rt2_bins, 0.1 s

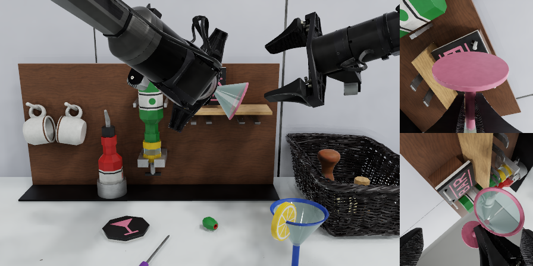R 491 -106 264, 51 78 -35, -66 10 -74, 91. L 502 13 244, 97 -11 -20, 14 -44 89, 9. Camera -185 29 355, 96 -2 -28, -2 -100 0

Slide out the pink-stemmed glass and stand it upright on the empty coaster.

0 130 131 126 128 128 128 22 131 127 129 115 131 132 255
